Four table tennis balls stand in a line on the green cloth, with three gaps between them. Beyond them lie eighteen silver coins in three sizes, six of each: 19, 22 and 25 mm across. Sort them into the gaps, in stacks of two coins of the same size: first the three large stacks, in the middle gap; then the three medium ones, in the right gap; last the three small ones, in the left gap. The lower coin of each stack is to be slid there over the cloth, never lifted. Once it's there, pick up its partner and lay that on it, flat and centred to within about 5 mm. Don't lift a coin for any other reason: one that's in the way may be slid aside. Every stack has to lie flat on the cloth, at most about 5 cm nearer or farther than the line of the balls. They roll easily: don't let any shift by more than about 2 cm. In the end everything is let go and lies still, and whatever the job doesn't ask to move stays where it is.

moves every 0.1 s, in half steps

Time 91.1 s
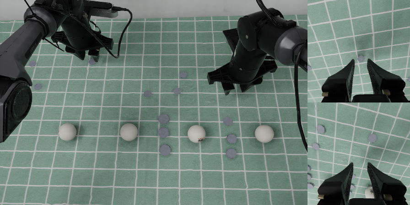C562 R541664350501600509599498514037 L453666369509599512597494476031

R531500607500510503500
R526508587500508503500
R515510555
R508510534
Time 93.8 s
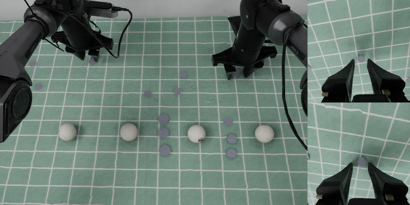C562 R545672362502600505600498510039 L453666369509599512597494476031

R500468517508500503500
R500472514508502503500
R500470514508500503500
R500474514507500504500
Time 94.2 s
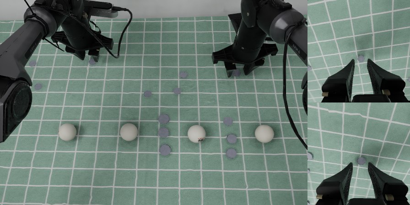C562 R545670362502600506600498510039 L453666369509599512597494476031

R500484511
R501492504
hold
hold
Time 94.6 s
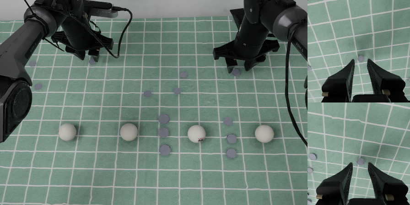C562 R546667364500600509600499509039 L453666369509599512597494476031

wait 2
R501512499
R501522499
R503528497
R503536497
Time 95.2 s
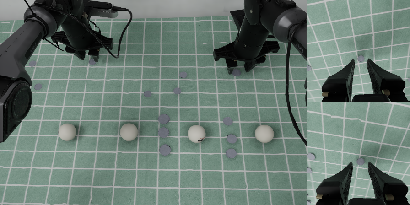C562 R546668364500600509600499510039 L453666369509599512597494476031

R501534499
R500534497
R500528497
R500524497
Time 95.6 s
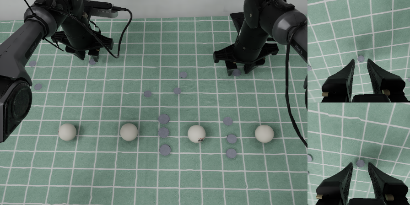C562 R546670364500600509600499510039 L453666369509599512597494476031

R500520497
R500520497
R499520496
R500516497
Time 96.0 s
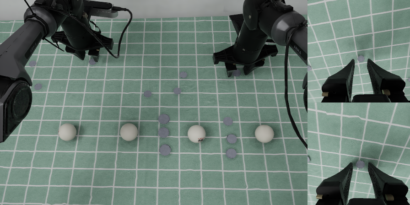C562 R546672364500600509600499510039 L453666369509599512597494476031

R500510497
R500504497
hold
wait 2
R499502499499500499475
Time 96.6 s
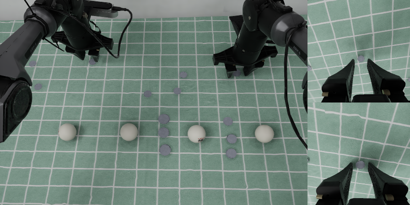C562 R546672363500600509600499509033 L453666369509599512597494476031

R499502499499500499475
R501502499499500499487
R501502499499500499493
R501502499499500499493
R501502499499500499493
R501490499
R501480499
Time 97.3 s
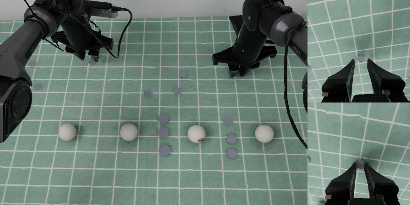C562 R546672363500600508600500509021 L453666369509599512597494476031

R496460482
R489442466501496499490
R477436428503492500490
R466438396506488500504
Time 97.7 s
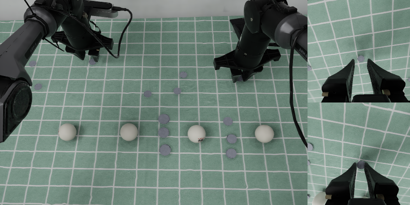C562 R545667354501600505599498512021 L453666369509599512597494476031

R461458382507488502500
R459472386508488503490
R465484409508490503490
R471490427508492503504
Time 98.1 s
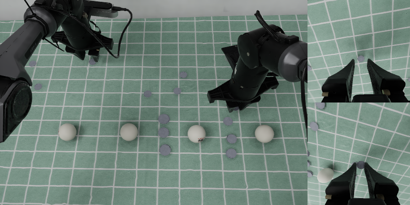C562 R539665334501600505598498519021 L453666369509599512597494476031

R479492456508494503500
R485494476508496503490
R490490496508498503490
R493488504508500503504
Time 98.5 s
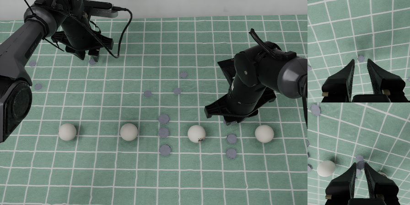C562 R537667328501600505598498521021 L453666369509599512597494476031

R494484508508500503500
R494482508506500503490
R494482508506500503490
R494482508506500503504
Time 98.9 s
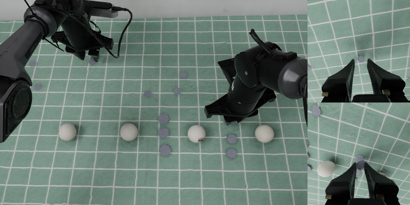C562 R537666329500600506598498521021 L453666369509599512597494476031

R496484507
R496490504504500501490
R496494504
R497496503501500501504
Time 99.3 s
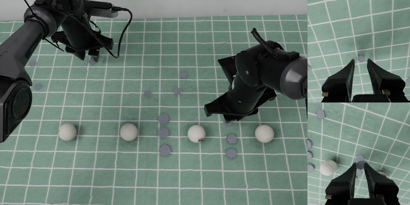C562 R537665329500600508598499521021 L453666369509599512597494476031

hold
R500498503501500501490
hold
R496512504500500500504 L501510501
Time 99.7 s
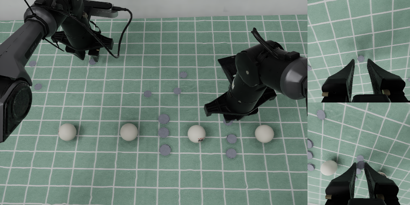C562 R537664329499600508598499521021 L453666369509599512597494476031

R493524504 L503520500
R494534503500502500490 L503528500
R497542500 L503534500
R500540494496500499504 L503530500
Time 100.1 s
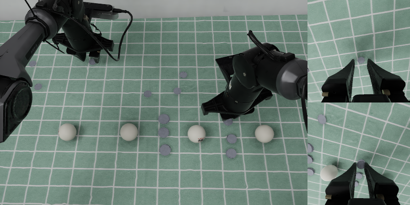C562 R535667331498599511598499521021 L453668370510599514597494476031

R504538490 L503528497
R504528487494500497490 L501524496
R504522487 L501520496
R504518487494500497504 L501516499
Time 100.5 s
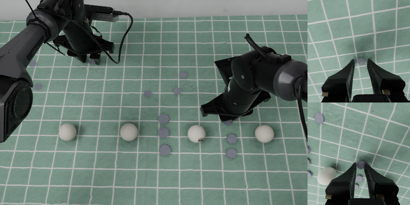C562 R535669331498599511598500520021 L453670370510599514597494476031

R504518487 L501516499
R504518487494500497490 L503516497
R506516489 L501510499
R504510493499500499504 L503506500
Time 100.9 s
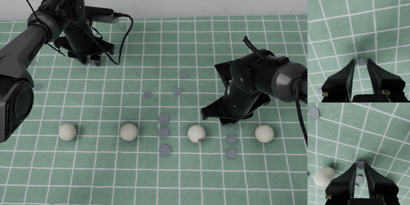C562 R536671330499600509598499520021 L453671369509599513597494476031

R503504497 L503504500
R500500500500500500490 L501504499
L503504500
R500498500500498500504 L501504499
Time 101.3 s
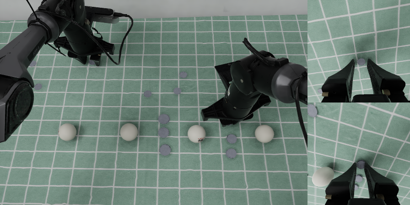C562 R536671330499600509598499520021 L453671369509599513597494476031

hold
R500500500500500500514 L500504500499500499483
R500500500500500500512 L500504500499500499483
R500500500500500500506 L497502500500498500492
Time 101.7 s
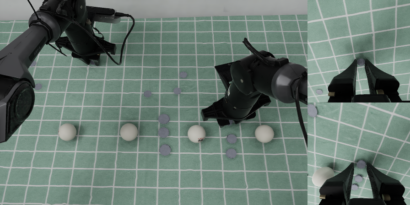C562 R536671330499600509598499520033 L454671369510599513597493475019

R500498500 L494502500500498500495
R500500500 L494502500500498500495
L494502500500500500495
L497502500500500500505
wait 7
R499482501 L500500492
R499470504 L503498483
R486454522503498500500 L506498466499502501500
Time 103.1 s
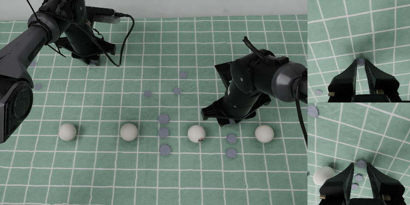C562 R536670330500600508598499520033 L454671369511598515597493475019

R473440541507498502500 L511500448496504501500
R471446542507498502500 L512502446496504501500
R467460549507498502500 L518500444496506501500
R464472555506498503500 L519504439496506501500
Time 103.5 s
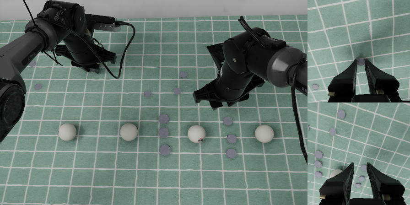C562 R530662338498599513597499522033 L455671363511598515596494474019

R459478562507498502500 L521508435496506501500
R457480562507498502500 L524512424493508501500
R458480560506498500500 L527514413493508501500
R467482546 L525512403493508501500
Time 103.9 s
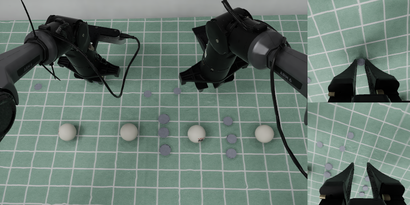C562 R523659348497599516597499524033 L458671354512598517595494469019

R478486532503498500500 L526512397491508503500
R490488515 L521510396491508503500
R497486506 L526508366489510503500
R499488504 L522506359489512503500
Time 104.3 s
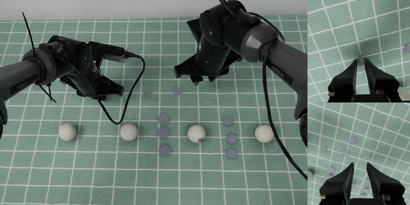C562 R521658350497599516597499524033 L460671343513598518594494466019

R500492503 L513500381489510503500
R500492503 L511494356489510503500
R499494501 L506500352489512503500
R499494501 L503502394493508501500
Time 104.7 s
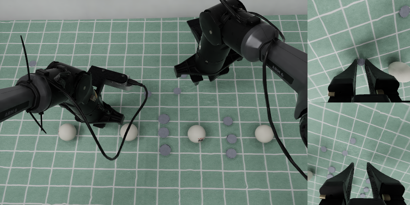C562 R521658351497599516597499524033 L461671324512598513592494461019

R500494503 L500502419496506501500
R499498501 L500506434
L498504441496504501500
R499502501 L497506448496504501500
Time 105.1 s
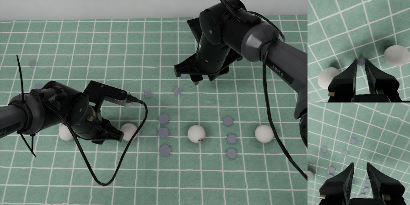C562 R521657351497599516597499524033 L461671317514598515591494458019

R499504501 L494510450494504503500
R499506501 L494508453493502504500
R499508501 L492506455493502504500
R499510501 L492506457490502504500
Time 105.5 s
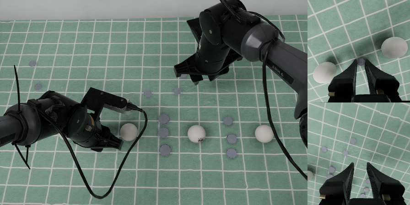C562 R521657351497599516597499524033 L462671313515597517590493457019

R499512501 L491504459491502506500
R500512500 L491504459491502506500
R500512500 L491504459491502506500
R500510500 L492504466491502506500
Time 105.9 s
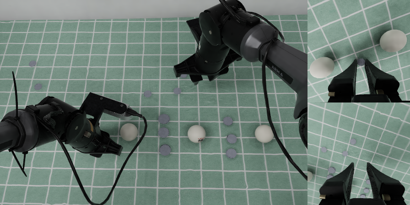C562 R521658351497599517597499524033 L461671310515598516590493456019

R501514499 L492504474493502504500
R501516499 L492502477493502504500
R501518499 L492502477493502504500
R500500500 L500500500500500500500
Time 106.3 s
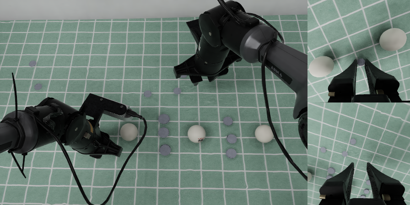C562 R521659351497599517597499524033 L461671310515598516590493456019

R500500500
hold
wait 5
L499500499500500500514
L499500499500500500510
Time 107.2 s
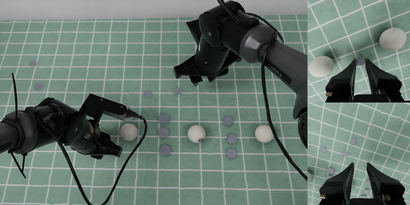C562 R521659351497599517597499524033 L461671310515598516590493456026

hold
hold
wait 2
R490502501 L500488500
R482502501 L500476500500500503500
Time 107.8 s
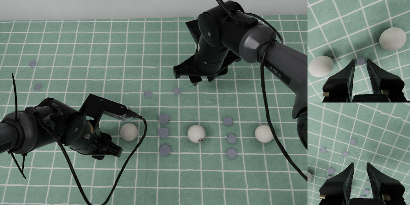C562 R520659351497598517597499525033 L461671309515598515590493456029

R456512501500496500500 L486448514500496503500
R439520501500492500500 L475420532500492500500
R436530500499490501500 L449408574501486499500
R442536501499492501500 L425410604501480499500
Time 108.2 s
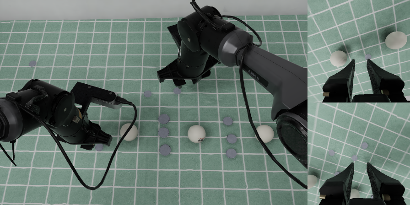C562 R511663351496598517595499530033 L454662314511599511593494463029

R463532499 L406428619500476500500
R479526501 L398448622497474500500
R490512504 L394472620494474500500
R494504506 L391484620494474500500
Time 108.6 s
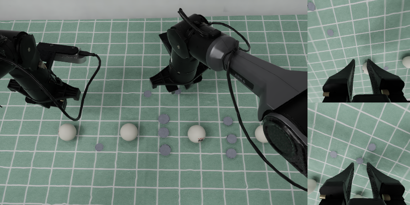C562 R508667351497599515595499531033 L437656332509599508597493478029

R494498506 L398500613494476500500
R496498504 L405512606497478500500
R496498504 L428524584500482500500
R496498504 L447532569500488500500
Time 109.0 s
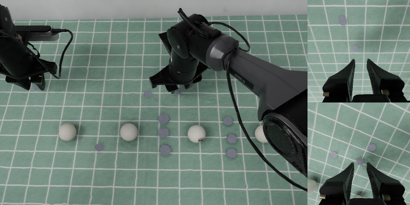C562 R507667351496599516595499531033 L422662346508600504599493492029

R497498503 L470526546503494500500
L484516532506498500500
L494500525508500500500
L497488525508500500500
